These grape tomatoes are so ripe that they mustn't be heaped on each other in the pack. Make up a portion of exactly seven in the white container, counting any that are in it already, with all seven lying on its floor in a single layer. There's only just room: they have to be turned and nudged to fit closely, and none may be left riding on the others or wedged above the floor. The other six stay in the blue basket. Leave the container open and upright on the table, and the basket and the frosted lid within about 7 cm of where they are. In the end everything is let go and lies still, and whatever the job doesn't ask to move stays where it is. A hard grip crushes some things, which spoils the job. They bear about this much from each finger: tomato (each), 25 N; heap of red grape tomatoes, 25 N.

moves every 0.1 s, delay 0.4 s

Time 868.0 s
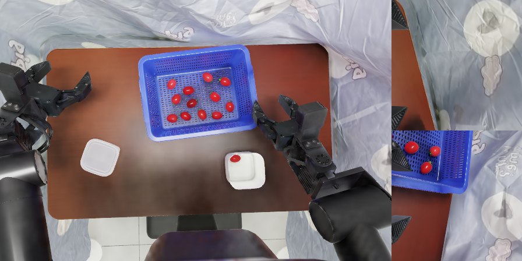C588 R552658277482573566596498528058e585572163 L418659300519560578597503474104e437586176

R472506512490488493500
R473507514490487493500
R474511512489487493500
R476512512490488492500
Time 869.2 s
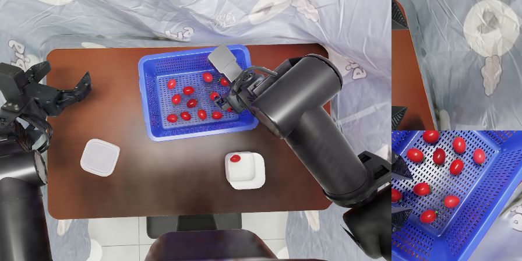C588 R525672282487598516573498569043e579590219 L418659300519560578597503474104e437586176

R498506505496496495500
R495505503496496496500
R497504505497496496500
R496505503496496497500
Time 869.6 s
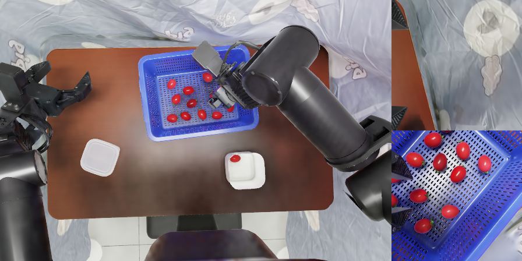C588 R522675283493599508567499574043e578587233 L418659300519560578597503474104e437586176

R497505503496496497500
R498502503498498498500
R499500503
hold
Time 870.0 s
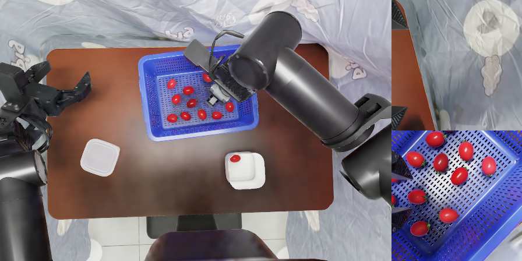C588 R520678283498600501563500577043e574584241 L418659300519560578597503474104e437586176

hold
hold
hold
hold
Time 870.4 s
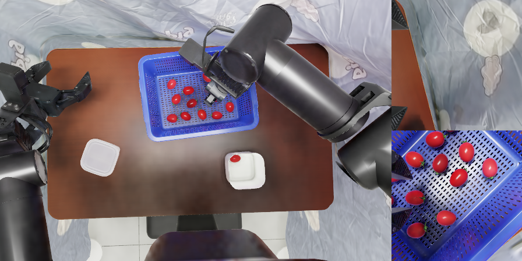C588 R520678283499600499562501578043e572583245 L418659300519560578597503474104e437586176

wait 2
R504513501
R507526502500499500500
R509525500
R507516500
R502513500
R500515500e499495508
R500513499e499495509
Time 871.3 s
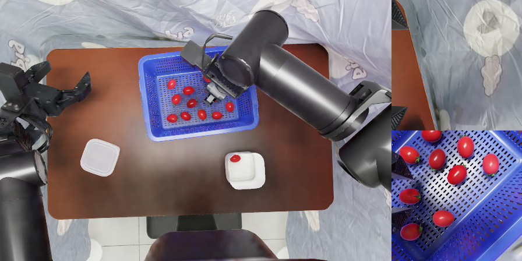C588 R521685284499600499561501579043e572582246 L418659300519560578597503474104e437586176

R505509503
R503505501501500499492
R501502499500500500492
R499501498500500500484
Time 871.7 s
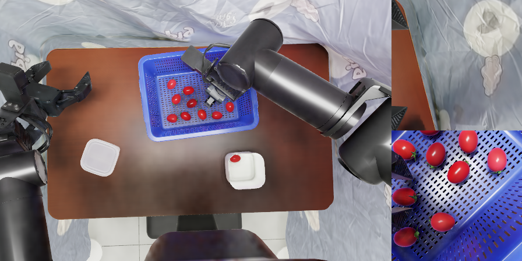C588 R520691284499600499561501579043e572582247 L418659300519560578597503474104e437586176

R499501499500500500485
R499501498500500500489
R500500498499500500495
hold
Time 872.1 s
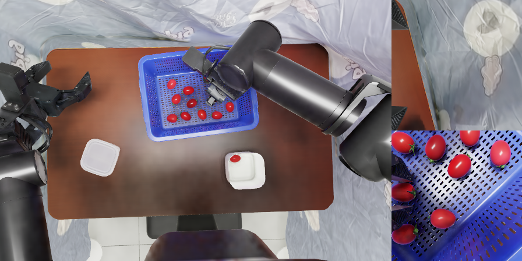C588 R521692285500600500561500579034e571581248 L418659300519560578597503474104e437586176

hold
hold
R500485498500500500506
R501470497
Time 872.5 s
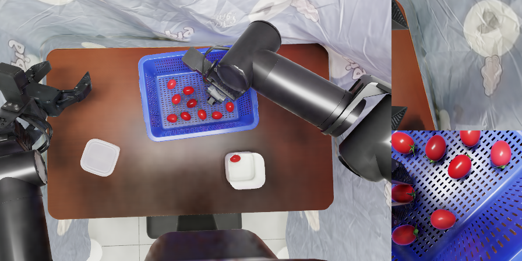C588 R521692284500600500561500579027e572581248 L418659300519560578597503474104e437586176

R504458491501494503500
R509452482501489504500e541490500
R516456470501486503500e545487497
R520462468502485502500
R518474465501487501500
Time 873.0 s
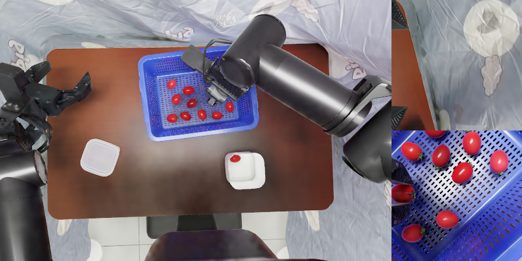C588 R521682282499600499559501581027e577580247 L418659300519560578597503474104e437586176

R515483466501490501500
R515487467501491501500
R511492478500494500500e518487502
R511495477499494500500e517486505
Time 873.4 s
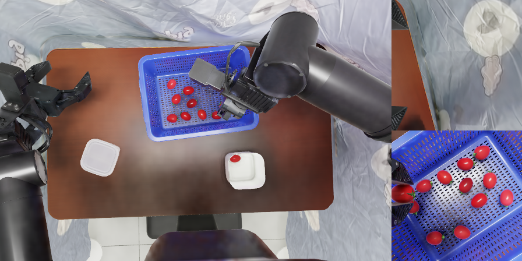C588 R527666269495600500542502591027e592576245 L418659300519560578597503474104e437586176

R515495478501492499500
R517495467501490499500
R510497477501494500500
R511500475500494500500e513487503
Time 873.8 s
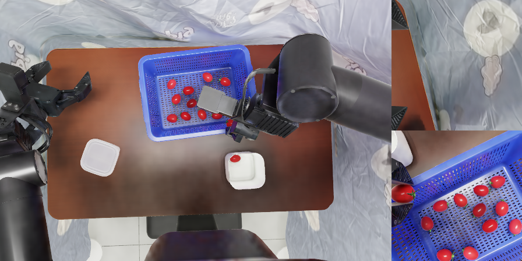C588 R531662258494600499533503594027e601573242 L418659300519560578597503474104e437586176

R513501472501492499500e513485505
R519501466500490498500
R511500478500494499500
R510504477500494499500
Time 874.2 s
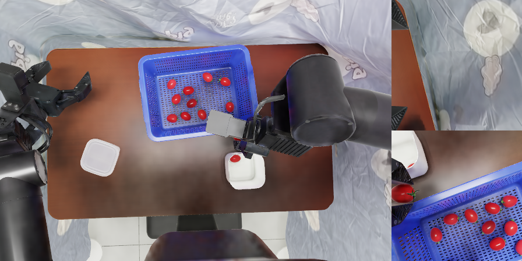C588 R535661248494600500524501597027e606569241 L418659300519560578597503474104e437586176

R512507474500492499500e504494503
R513507466498492498500e504493504
R512505479500494498500
R508505483500494499500
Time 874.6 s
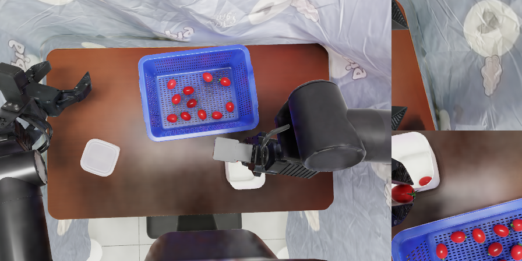C588 R540662239496600501513499599027e610566242 L418659300519560578597503474104e437586176

R506506486500494499500
R506506488500496499500
R504504491500497499500e496498509
R503503492500497499500e496497511
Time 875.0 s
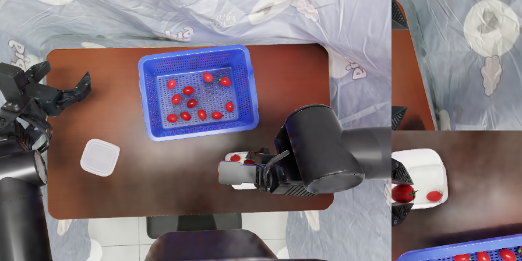C588 R545665228498600500503500600027e611565242 L418659300519560578597503474104e437586176

R503504497501497499500
R503504496500497500500
R503503495
R503503494500498499500
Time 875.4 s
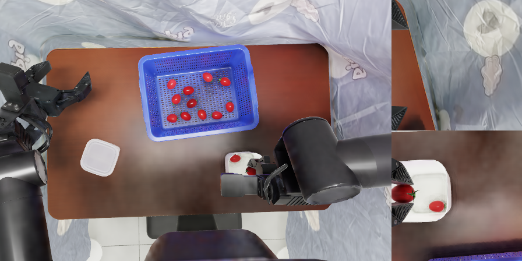C588 R547667224499600499498501600027e610564243 L418659300519560578597503474104e437586176

R501501496e495498508
R500501497e496497509
R501501504
R501500503
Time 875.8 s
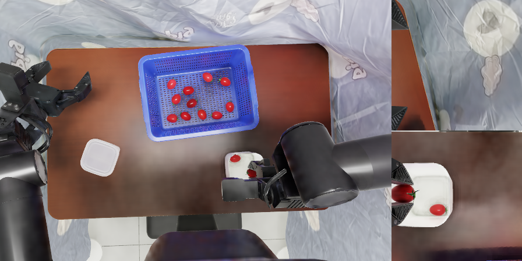C588 R548668222500600500495500600027e609564245 L418659300519560578597503474104e437586176

hold
hold
R493510500
R486520499
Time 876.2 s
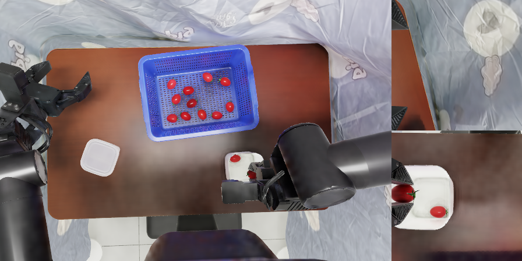C588 R548668221500600499494501600027e607565247 L418659300519560578597503474104e437586176

R482529497
R484530497500501500500
R490521497
R495518496
R497519497
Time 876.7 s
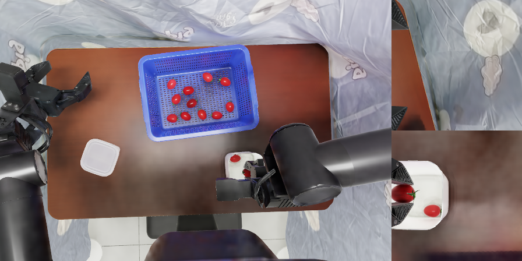C588 R543675222500600500495500600027e603568247 L418659300519560578597503474104e437586176

R498518497
R499514497
R499511498
R499509498
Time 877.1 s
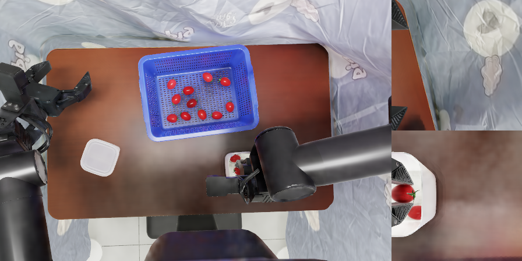C588 R540683222500600500496500600027e598572247 L418659300519560578597503474104e437586176

R499508498
R499507498
R500507498
R500506498
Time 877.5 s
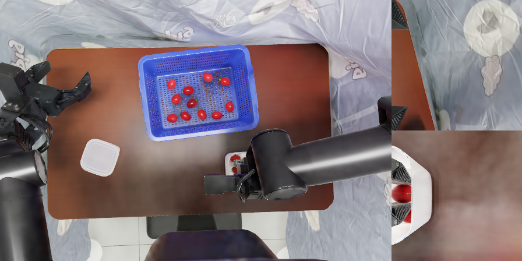C588 R540688222500600500496500600027e596574246 L418659300519560578597503474104e437586176

R500505498499500500514
R500504498499500500508
R500502499500500500505
hold
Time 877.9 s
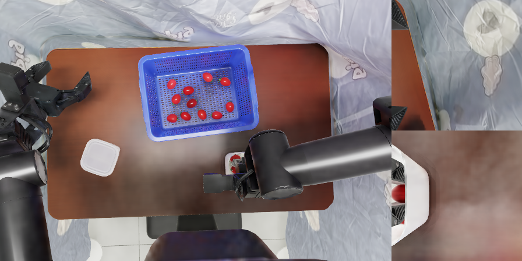C588 R539691222500600500496500600027e595574246 L418659300519560578597503474104e437586176

hold
hold
R502488500
R504475500
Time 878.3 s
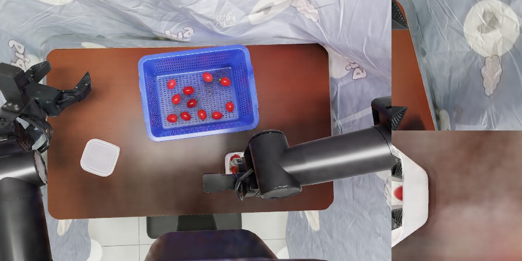C588 R540692221500600500496500600035e595574246 L418659300519560578597503474104e437586176

R510466503
R515464505
R516463506
R512463505
R505478505
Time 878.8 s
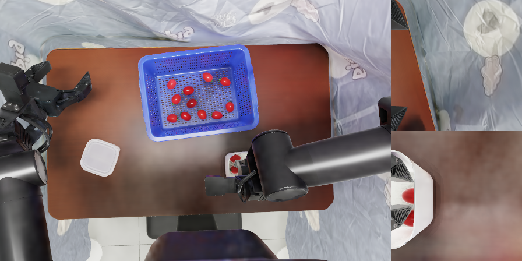C588 R541684220500600499495501600035e599571246 L418659300519560578597503474104e437586176

R501492504
R501499502
hold
hold
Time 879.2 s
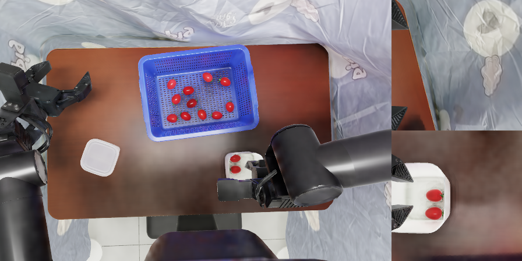C588 R546671221500600499495501600035e606566247 L418659300519560578597503474104e437586176

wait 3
R490503505500499501466
R481506509500499501466
R481517511501500500475
R488526507500500500494
R493531502
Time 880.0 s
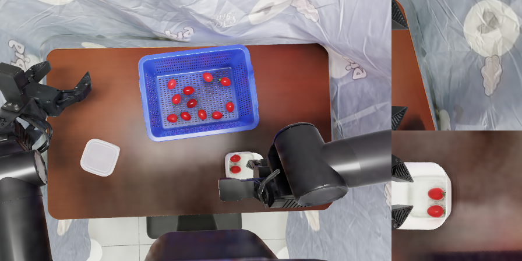C588 R546671222500600499495501600026e605566247 L418659300519560578597503474104e437586176

R495531501
R497523500
R500514497
R500512497
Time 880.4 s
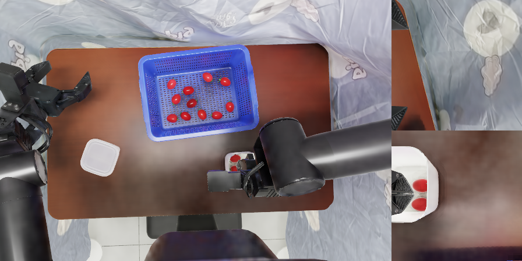C588 R540680226499600500495500600000e599569249 L418659300519560578597503474104e437586176

R500514498
R500514496
R501512495
R500507490
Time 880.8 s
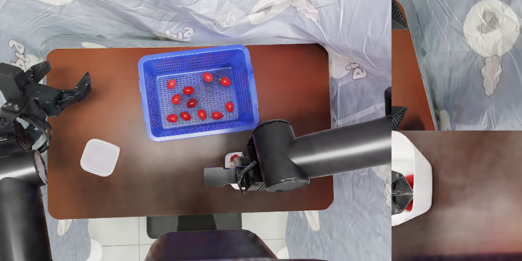C588 R539687226499600500495500600000e596571249 L418659300519560578597503474104e437586176

R500503488
R500501487
R500501491
R500501491
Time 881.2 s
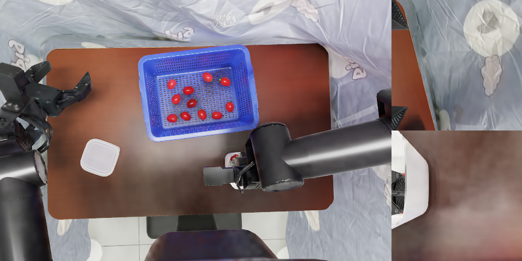C588 R539691226499600500495500600000e594573248 L418659300519560578597503474104e437586176

R500501491
R500501489
R500500489
R500500490
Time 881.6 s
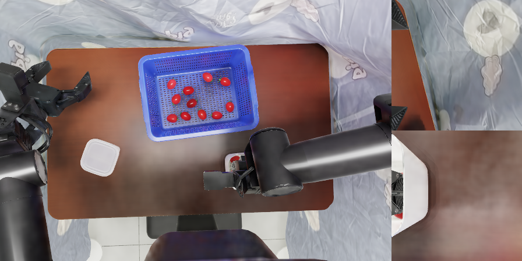C588 R539691223500600500495500600000e594574247 L418659300519560578597503474104e437586176

R500500493
R500500496
R500500497
R500500497
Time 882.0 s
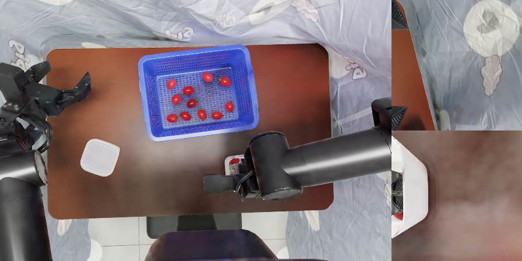C588 R539692220499600500495500600000e594575246 L418659300519560578597503474104e437586176

R500500497
R500500498
hold
hold
hold
